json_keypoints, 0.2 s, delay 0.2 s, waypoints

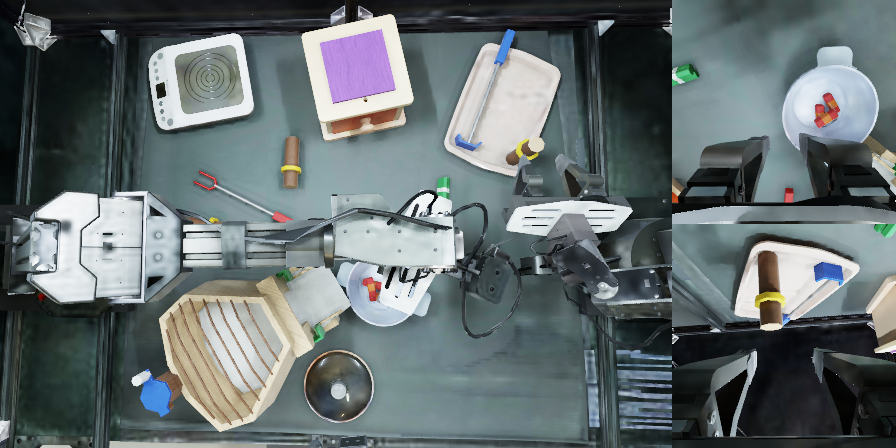R 140 -276 132, 81 4 -59, 1 100 7, 46. L 9 -65 113, -5 2 -100, -93 36 5, 26. Camera -1 5 702, 9 3 -100, 0 -100 -3
{"right": {"points": [43.2, -280.6, 203.5, 139.5, -309.3, 130.2, 140.1, -243.5, 134.8]}, "left": {"points": [14.7, -67.3, 232.6, -12.5, -57.2, 113.9, 30.4, -73.6, 111.7]}}

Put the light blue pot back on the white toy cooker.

{"right": {"points": [45.1, -284.7, 193.2, 143.3, -318.1, 124.2, 143.8, -251.8, 124.7]}, "left": {"points": [9.2, -70.1, 224.4, -17.5, -61.3, 105.5, 25.4, -78.3, 103.6]}}
